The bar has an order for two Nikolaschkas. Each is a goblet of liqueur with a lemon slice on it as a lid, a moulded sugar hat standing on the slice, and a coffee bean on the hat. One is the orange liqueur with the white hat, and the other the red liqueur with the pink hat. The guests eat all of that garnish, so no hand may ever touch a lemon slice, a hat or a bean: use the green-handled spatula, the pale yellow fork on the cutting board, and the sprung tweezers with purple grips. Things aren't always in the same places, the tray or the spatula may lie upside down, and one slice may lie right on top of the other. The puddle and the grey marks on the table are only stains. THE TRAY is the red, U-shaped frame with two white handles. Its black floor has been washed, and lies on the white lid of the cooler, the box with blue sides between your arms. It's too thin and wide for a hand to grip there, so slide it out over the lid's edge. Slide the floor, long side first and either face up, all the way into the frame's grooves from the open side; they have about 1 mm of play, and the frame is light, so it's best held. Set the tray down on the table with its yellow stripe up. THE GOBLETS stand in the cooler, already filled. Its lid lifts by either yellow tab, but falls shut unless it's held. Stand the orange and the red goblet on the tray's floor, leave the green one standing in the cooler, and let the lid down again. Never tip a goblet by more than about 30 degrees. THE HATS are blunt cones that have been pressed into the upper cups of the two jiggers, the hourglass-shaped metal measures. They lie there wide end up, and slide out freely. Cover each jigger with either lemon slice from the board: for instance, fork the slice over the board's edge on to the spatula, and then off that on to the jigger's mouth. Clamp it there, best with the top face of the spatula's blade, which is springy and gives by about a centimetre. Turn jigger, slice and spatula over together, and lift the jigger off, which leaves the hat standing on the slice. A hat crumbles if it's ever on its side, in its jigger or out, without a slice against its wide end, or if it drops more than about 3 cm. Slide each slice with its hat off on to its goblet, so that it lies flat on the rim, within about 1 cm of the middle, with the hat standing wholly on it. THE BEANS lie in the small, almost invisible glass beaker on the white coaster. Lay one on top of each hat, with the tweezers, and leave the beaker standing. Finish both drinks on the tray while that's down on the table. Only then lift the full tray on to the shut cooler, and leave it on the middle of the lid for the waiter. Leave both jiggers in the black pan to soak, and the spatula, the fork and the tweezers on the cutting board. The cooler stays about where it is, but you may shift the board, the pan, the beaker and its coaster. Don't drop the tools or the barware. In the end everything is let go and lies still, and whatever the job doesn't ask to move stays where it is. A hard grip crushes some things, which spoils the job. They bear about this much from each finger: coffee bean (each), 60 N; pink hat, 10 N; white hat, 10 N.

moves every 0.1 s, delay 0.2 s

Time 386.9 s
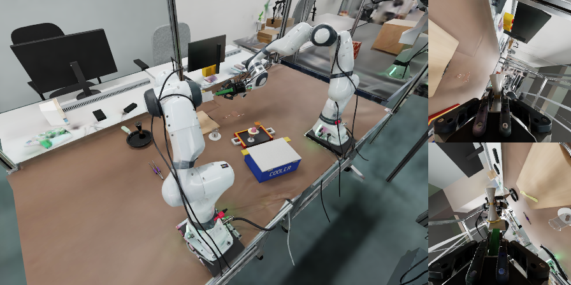C544 R507674544411500454520590462020e646589554 L479679555574509567482407532021e462605418

R494500502524501513490 L501473495525499510490
R494500502524501513490 L502474493525499510490
R495500503524501513490 L502475492525498511490
R495500503524501513490 L503475490524498511490
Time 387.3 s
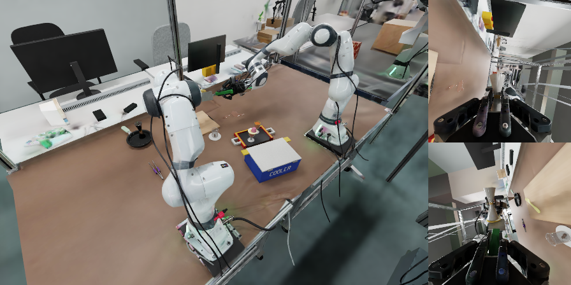C544 R506674544411500454508599485020e645589553 L479673556574500567494400507021e461605418

R495499503524501513490 L504476488524498511490
R495499503524501513490 L505477486524498511490
R495499502524501514490 L505478484524498510490
R495499502524501514490 L505479483524498510490
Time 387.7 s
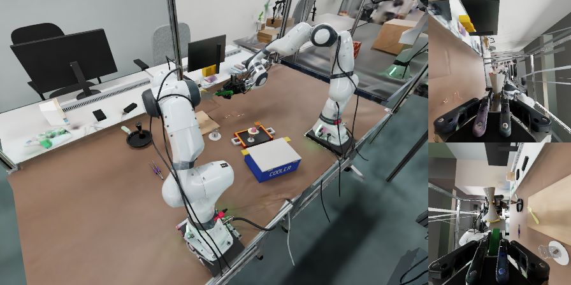C544 R507675544411501453496599509020e645588552 L479667555575492566506402482021e460604417

R495499501524501514490 L506480483524497510490
R495499501524501514490 L506482482524497511490
R495498501523501514490 L507482481523497511490
R496497501523501514490 L507483480523497511490
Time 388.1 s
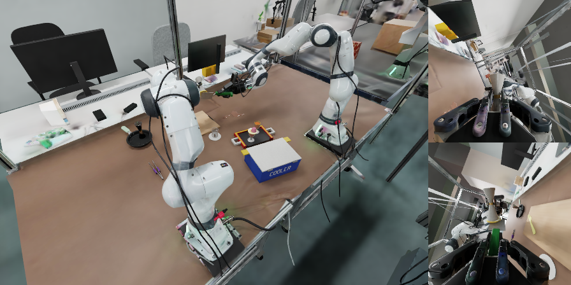C544 R506675544411501454484593533020e645588551 L481662552576485563516410458021e460603416

R496497501523501514490 L508484480523497511490
R496497501524501514490 L508486479524498511490
R496498501524501514490 L509487479524498511490
R497498500524501514490 L510490478523498511490
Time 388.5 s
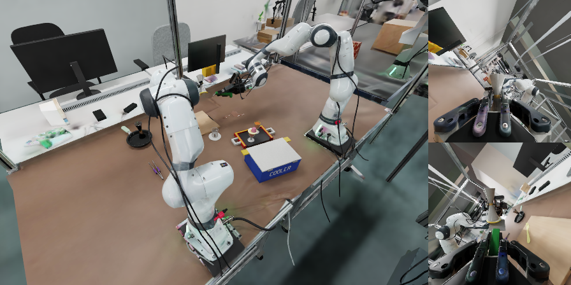C544 R506675544411501454473580554020e644588551 L483657548578479558526426438021e459602415

R497498500524501514490 L510492477523498511490
R497498499523500513490 L511494476523498512490
R498498499523500513490 L511495475523499513490
R498498499523500514490 L511497474522499513490
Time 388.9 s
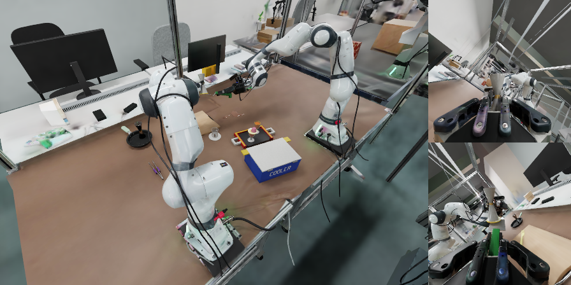C544 R506676544411501454464560571020e644588550 L485654544580473553533446422021e459602415

R498498499523500514490 L510498475522499513490
R498498498517500510490 L508500479515499510490
R498499498515500510490 L507501481514499510490
R497499497515500509490 L506502481514499510490
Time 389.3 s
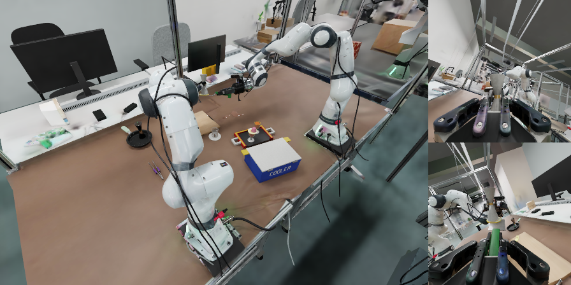C544 R506676545411501454458539582020e644588550 L487653539583470547538469413021e459602415

R497499497515500510490 L506502481514499510490
R497499497515500510490 L506503482514499509490
R497499497515500510490 L506504482514499509490
R498500497511500507490 L504504485511499508490
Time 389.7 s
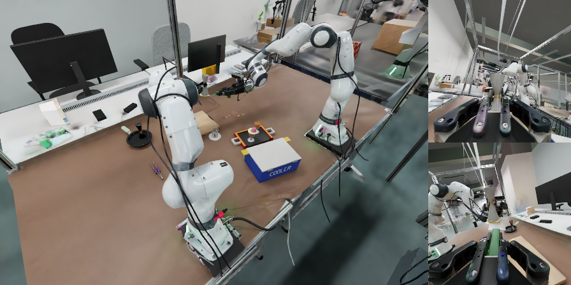C544 R506676545411501454456523587020e643588549 L489653536585470543540485410021e458602415

R498500497509500506490 L503505486509499507490
R498500497508500506490 L503505487507499506490
R498500497506500505490 L502504489505500505490
R498500496504500504490e496501494 L502504490503500504490
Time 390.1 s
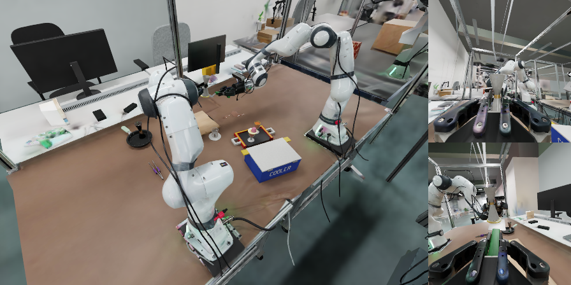C544 R506676545411501454455511588020e643588549 L490653534586470540541496409021e458602415

R498500496502500503490e496501494 L501504491502500503490
R498500496 L501504492
R498499497 L501504492
R498499497 L501504492
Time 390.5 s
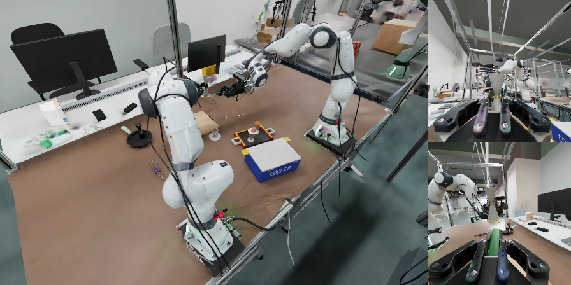C544 R506676545411501454455509589020e643588548 L490653534587470540541499409021e458602415

R498498497 L501504493
R498499497 L500503493
R498499497 L500502494
R498499497 L500502494
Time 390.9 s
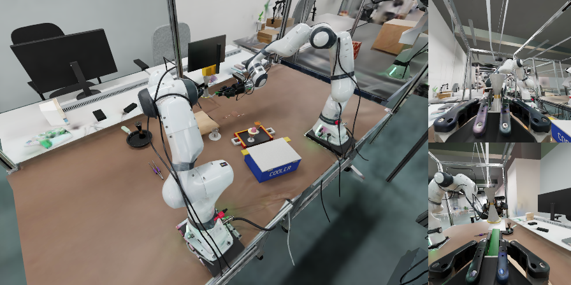C544 R505676545411501454454509589020e642588548 L490653533587471539541500409021e458602415

R498499498 L500502494
R498499498 L500502494
R499499497 L501502494
R499499498 L501501494
R499499498 L501500496
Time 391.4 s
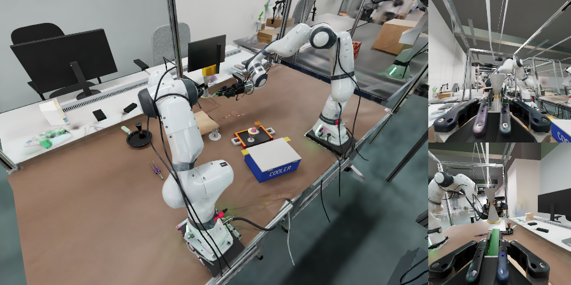C544 R505676545411501454454508589020e642588548 L490654533587471539541500409021e458602414

L501499497
hold
hold
hold
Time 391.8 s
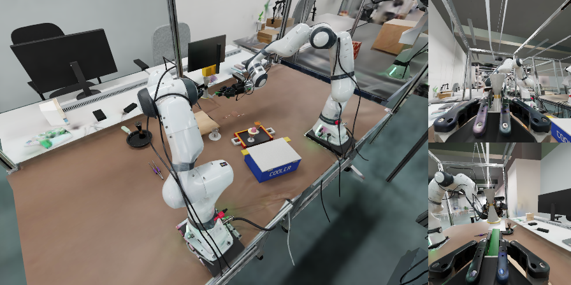C544 R505676544411501454454508589020e642588548 L490654532587471539541501409021e458601414

hold
hold
hold
hold
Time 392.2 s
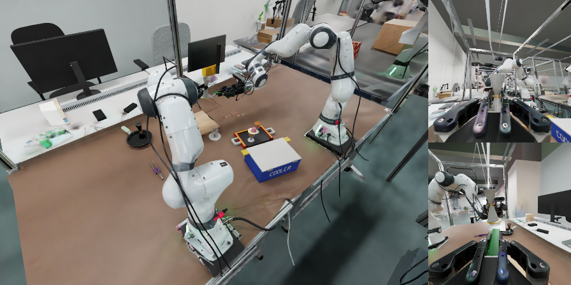C544 R505676544411500454454507589020e642588547 L490654532587471539541501409021e458601414

hold
L500501502
L500501502
L500501502
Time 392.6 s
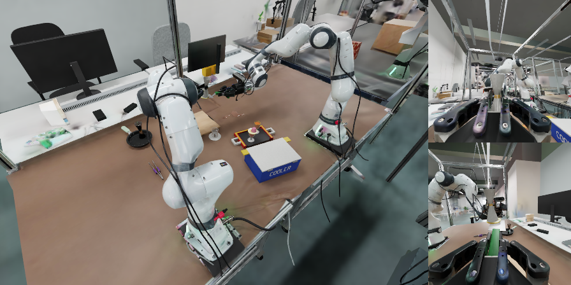C544 R505676544411500454454507589020e643588547 L490654531587471539541500409021e458600413

R499498500502500497490 L499501502500499499490
R500495500504500495490 L499501501
R500493500507501492490 L498500501501499497490
R500490500508500490490 L497500501502499497490
R501487499508500489490 L497499501502499496490
R503487499508499488490 L496499502502499495490
R504489499508499487490 L496498502502500494490
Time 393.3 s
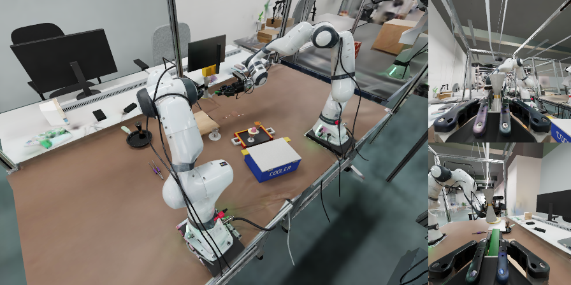C544 R504674544410508457457503590020e645585544 L490654531587470539541501409021e458600413

R504490499508499487490 L496498502503500493490
R504490500508499487490 L495498502503500493490
R503490501508499487490 L494499503504499492490
R502490502507499488490 L492500504504499492490
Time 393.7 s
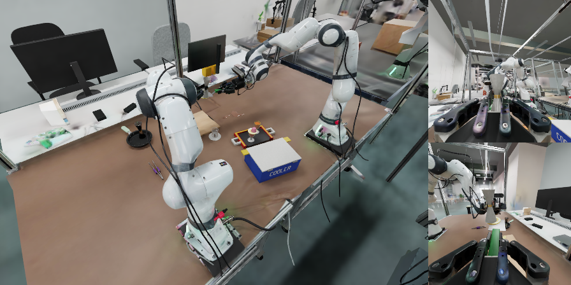C544 R505671544411520458458500591020e649582540 L491653530587469538541501409021e457601413

R500490503507499488490 L491500505504498491490
R499492504505500491490 L489498508503498492490
R497494504504500494490 L489496510502498494490
R497497504502500496490 L488495511502498495490
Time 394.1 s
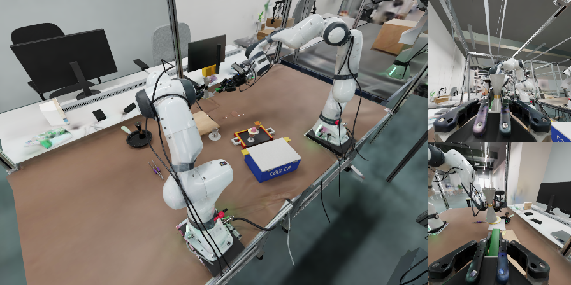C544 R507668543414531460457499590020e651579537 L490653529586465537540501409021e456602414

R497499505502499497490 L488494513502499495490
R497499505501499497490 L489489513502499495490
R497499504501499497490 L490485512501499495490
R497499504501499497490 L491480512501499495490
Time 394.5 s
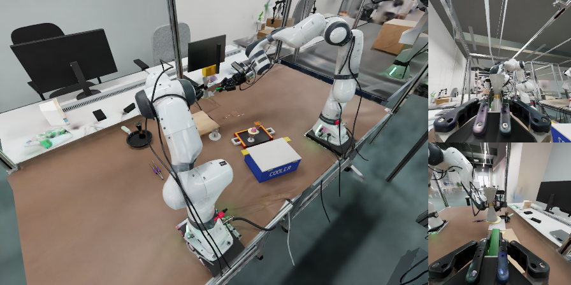C544 R507668543414532460458498591020e652579536 L489652529585464538541502409021e456602414

R497499504501499497490 L492477511501499495490
R497499504501499497490 L493474510500500495490
R497499504501499497490 L493477509500500495490
R497500504501500497490 L493478509499500495490
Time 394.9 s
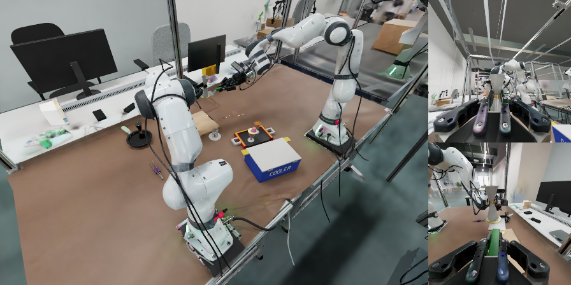C544 R506668543414532460457499590020e652579536 L489649530585463538542503409021e456601413

R498501504 L493479509499500495490
R499503502 L493480508499500495490
R500504501 L494479508499499495490
R500504500 L494479508499499495490
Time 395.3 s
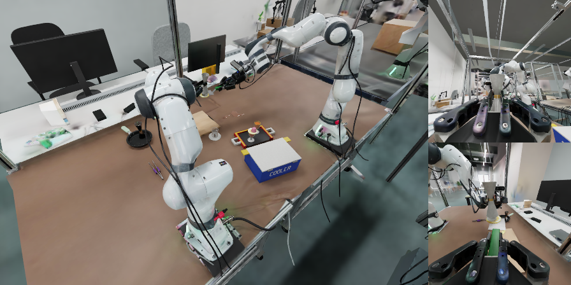C544 R506667544414533460457499590020e652579536 L489646530585463537541504409021e456600412

R500504500 L494481508498499495490
R500504500 L494484508498500495490
R500503500 L494487508498499495490
R499503499 L494489508498499495490
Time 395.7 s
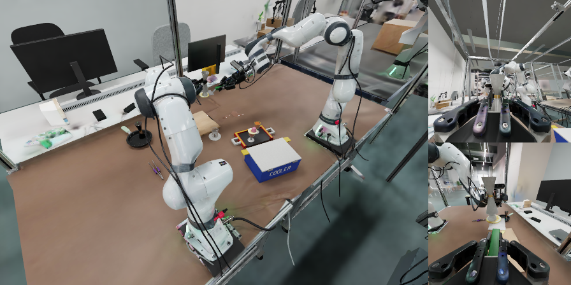C544 R506667544415534460457499590020e652579536 L489643530585463537541504409021e457599412

R499502499 L494490508498499495490
R499502499 L494490508498499495490
R499502498 L494490508498499495490
R499502498 L494490508498499495490
R499502499 L495492506499500496490
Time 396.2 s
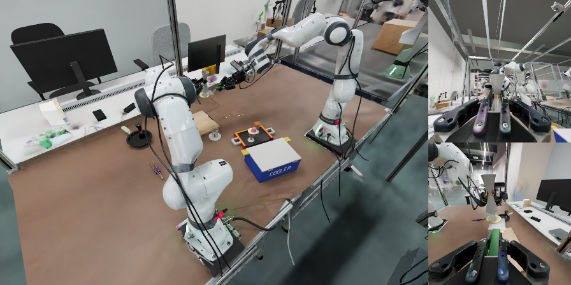C544 R506667545415534460457499590020e652579536 L488643531585463537541503409021e457599412

R499502498 L497495504
R499502499 L499497503
R499502498 L499497502
R499502498 L499497502
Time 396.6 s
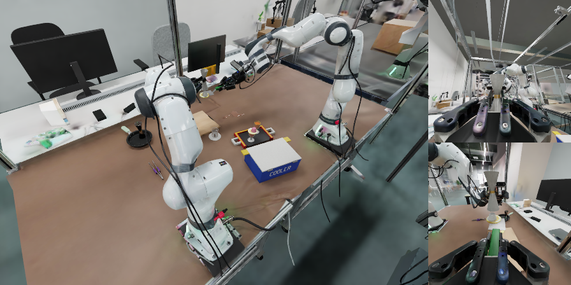C544 R506667545415534460457499590020e652579536 L487641532584461539542501409021e457599412

R499502499 L499498502
R499502499 L499498502
R499502498 L499498502
R499502498 L499498502
R499502498 L499498502
R499502498 L499498502
R499502498
R499501499
L500502501
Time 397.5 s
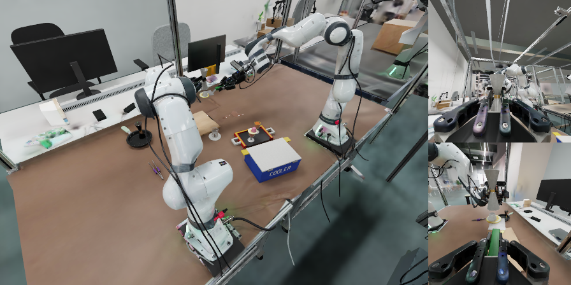C544 R506667544415534460457499590020e652579536 L487640532584460538542501409021e457599412

L500503501
L500503501
L500503501
L500502501
L500502501
hold
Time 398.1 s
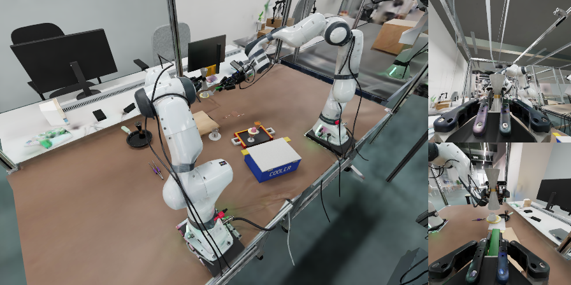C544 R506667544415534460457499590020e652579536 L487640532583460538542501409021e457599412

hold
hold
hold
hold
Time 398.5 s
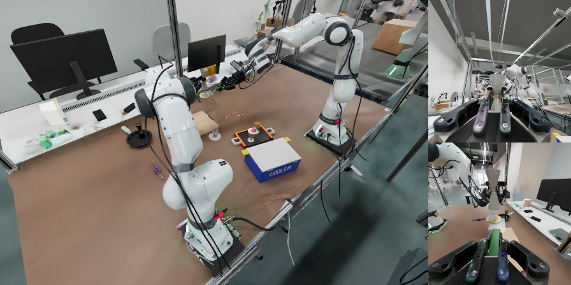C544 R506667544415534460457499590020e652579536 L487641532583460538541501409021e457600412

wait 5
L488496495
L477492489
L465489484498500500490
L457487480495500500490
L467489482495501500490
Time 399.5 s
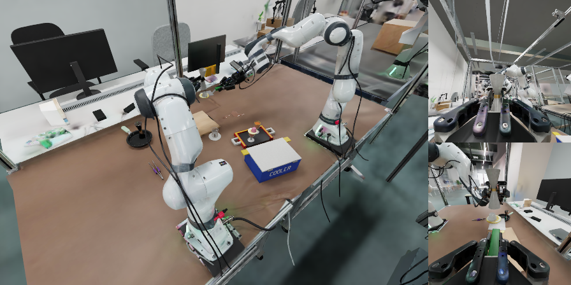C544 R506667544415534460457499590020e652579536 L483640531583459538542501409021e456600411

L469492480489503499490
L471496479482505498490
L468498477476506497490
L464499475474506497490
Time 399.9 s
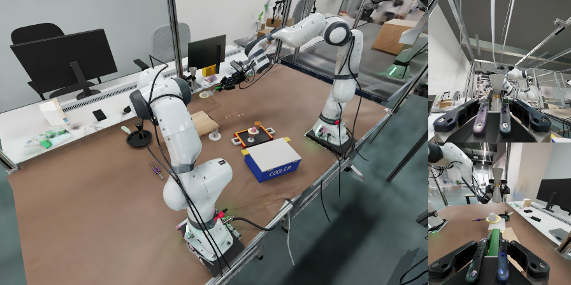C544 R506667544415534460457499590020e652579537 L470637528582459541541492409021e452599409

R512499504 L463499473473506497490
R523499510 L463499472473506496490
R537498512501496500490 L464500472473505495490
R549497511501492500490 L464501472473505494490
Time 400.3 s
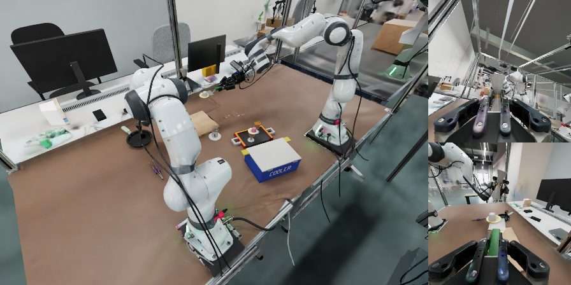C544 R506668546415535461458499591020e653579537 L457637524582466546535466413021e450597405

R557494509500489500490 L465501473472504494490
R560492508500488499490 L465501473472504493490
R561492506499487499490 L465500474473503493490
R560492504499487499490 L464500474473502493490
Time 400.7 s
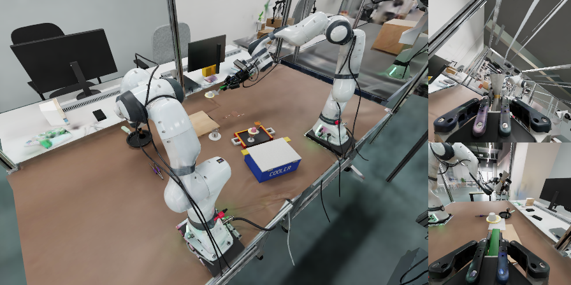C544 R517669551419537454449497586020e657577538 L444637519581472552528441424021e447595401

R559492503499487500490 L464500475473502492490
R559492503499487500490 L463501475473502492490
R557492502499487500490 L463501476473502492490
R556491502499487500490 L463501476473502492490
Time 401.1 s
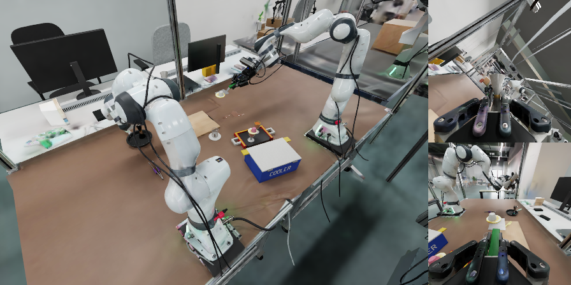C544 R531669555427539444438497578020e663575539 L432637513579478557520421442021e445594398

R553492501499487500490 L463501476473502492490
R552492501498487501490 L462500477473502492490
R551496501498487501490 L462502477473502492490
R552500502498486502490 L462504478474502492490
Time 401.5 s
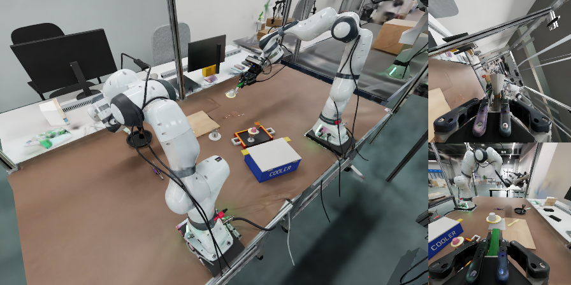C544 R545669558436541434428498569020e666574540 L419637508577485562510407465021e443594395

R550506502499485503490 L464509479474501491490
R547512502499484504490 L465514481474501491490
R542520502498483504490 L467521482474500490490
R537526502497483504490 L468525484474500490490
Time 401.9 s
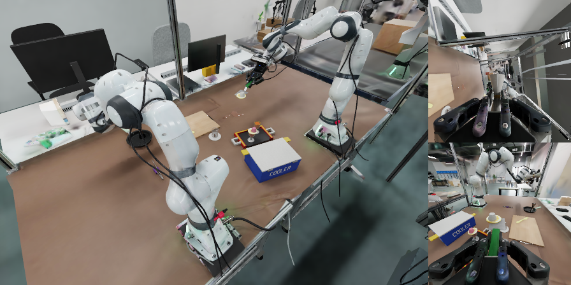C544 R560672560447542426419500558020e667575543 L408637503575493565500400490020e440594393

R530530503497483504490 L471531485474499489490
R525533504497483504490 L472534487474498489490
R522534504497484504490 L475539488475497489490
R520534504496484505490 L476542489475496489490
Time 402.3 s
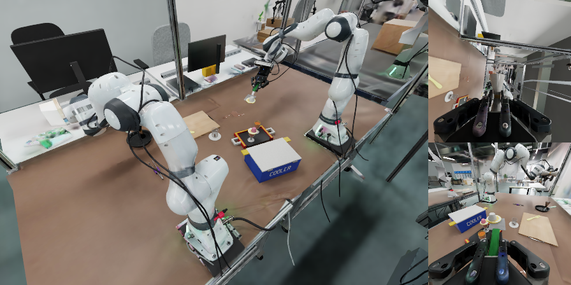C544 R571682562459542419411501545020e663578549 L399644500574500568487402515020e437597393

R521533504496484505490 L478545491474495490490
R521533504496484505490 L479547491474495490490
R518533503496487504490 L479548491474494490490
R514532502496489504490 L480549491474494490490
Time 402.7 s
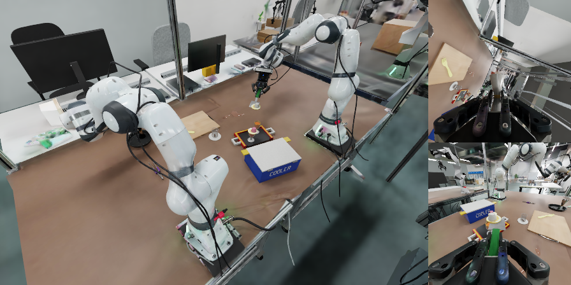C544 R577695563472541414405501532020e656584557 L394655497571507570473411537020e435600394

R509520500496493504490 L480550491474494489490
R505507499497495505490 L481550491475494489490
R504496499497496505490e501504507 L481550492475493489490
R504490499497497504490e505500504 L480550492476492489490
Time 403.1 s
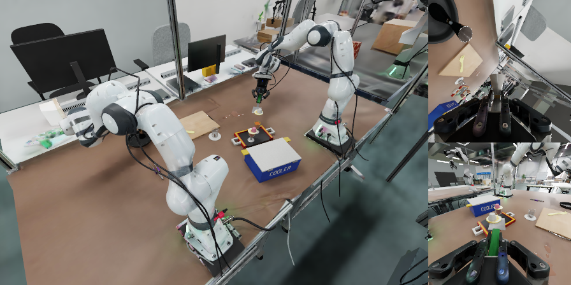C544 R579705564477540411403502525020e652590563 L389668496568514572458427554020e433604395

R503488498497498504490 L481550491476491489490
R503489497497498504490 L481550491476490489490
R503490495497498503490 L482549490476490488490
R503491494497498503490 L482549490476490488490
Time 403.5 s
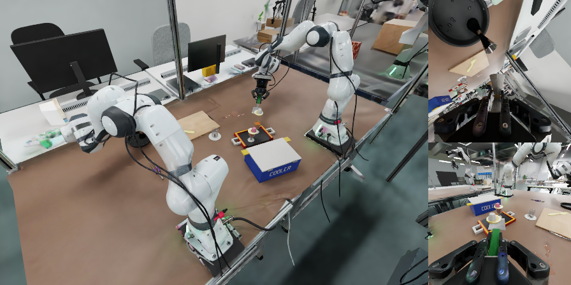C544 R580705565477540411403500525020e652591564 L383681494564521574444447563020e430608396

R503491493497498503490 L483549490477490488490
R503491494497498503490 L482549490477489488490
R504491494497498503490 L482550491477489488490
R504491494497498503490e507498503 L482551492477489488490
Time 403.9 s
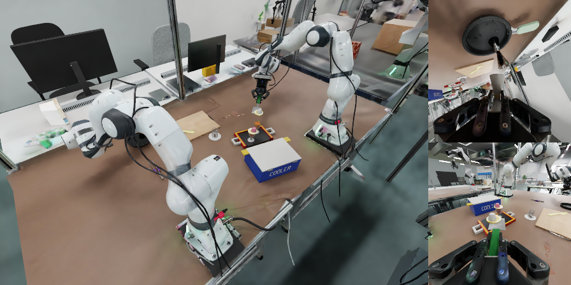C544 R579705565478540411403500525020e652591565 L379694493559528576430470565020e429612398

R504491494497498503490e508498504 L486552496480491489490
R503491495497498503490 L490552499483493492490
R502493496498499502490 L493545501487495494490
R502494496 L496539503491497497490
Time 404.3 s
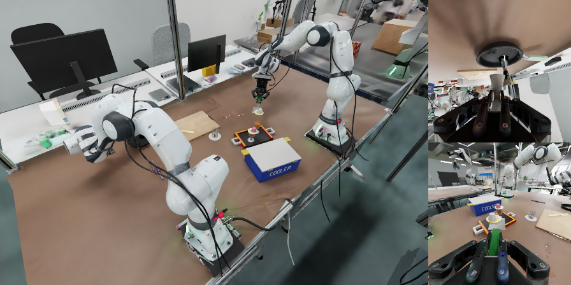C544 R580704565478539411403500524020e653591565 L376708492555535576421492561020e427617400

R501494495 L498532505494498499490
R501495495 L498526506496498500490
R501495495 L498521506497498501490
R502495496 L497516505
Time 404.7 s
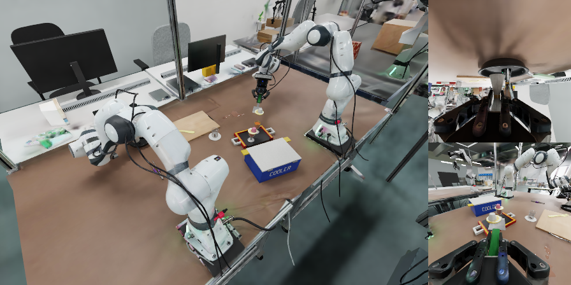C544 R580704565478539410403499524020e653591566 L377718493556538574421499561020e426622402

R502495496 L497513504
R502495496e507498503 L496512504
R502495496e507498503 L496512504
R502496497 L496511503
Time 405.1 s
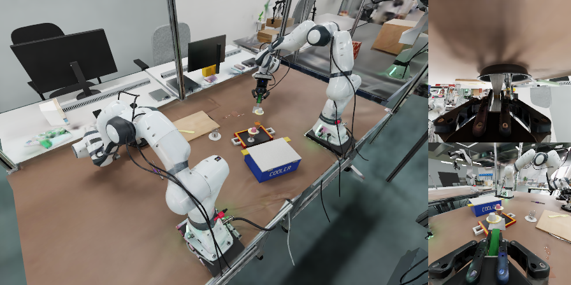C544 R580704564478539410403499523020e654591566 L378722494556539573421499561020e426624403

R502498499 L496511503
R502499499 L496511503
R502499498 L495509503
R501499497 L495507502
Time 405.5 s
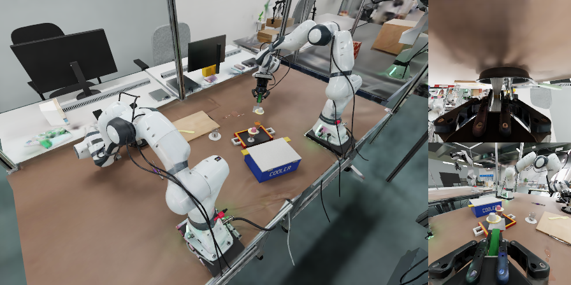C544 R580703564478538410403498523020e655591567 L378724495556539573420500561020e426626404

R501500497 L494505501
R502500498 L494504500
R502500498 L494504500
R502500498 L494504500
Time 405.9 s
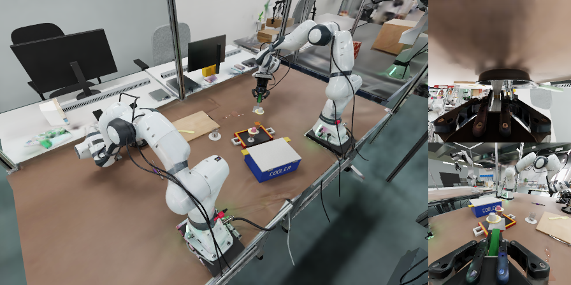C544 R580703564478538410403498523020e655591567 L379725496556539573421500561020e426626404

R502500498 L494504500
R502500498 L494504500
R502500498 L496503500
R501499499 L497501499
R501499499 L498500499
L498499498
